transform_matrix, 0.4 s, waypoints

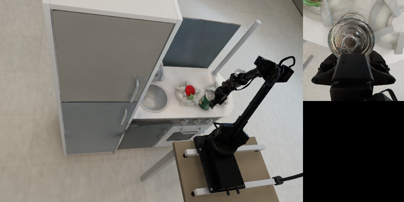R 230 -135 71, -10 -3 -99, 38 -93 -1, 52. Camera -203 501 898, 45 -32 -83, -15 -95 28
matrix: 0.920 0.377 -0.104 0.230 0.376 -0.926 -0.031 -0.135 -0.108 -0.011 -0.994 0.071; gripper: 0.052

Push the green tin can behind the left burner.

matrix: 0.912 0.394 -0.117 0.233 0.392 -0.919 -0.040 -0.129 -0.123 -0.009 -0.992 0.073; gripper: 0.053
